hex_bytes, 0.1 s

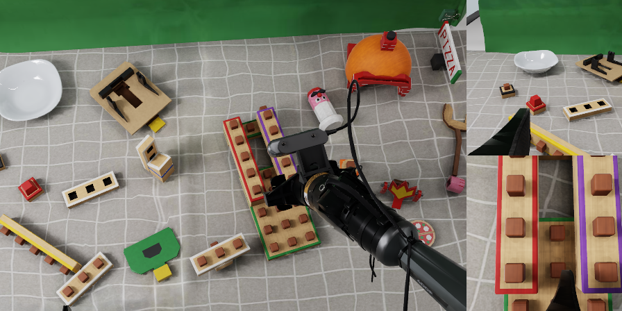R 107 851 309, -15 87 47, 95 0 30, 58. L -272 742 72, -11 15 98, 99 2 11, 100. Camera 929, 0 92 38, 100 0 0

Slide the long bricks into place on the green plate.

80780182F8008008006C5800800800800800800000
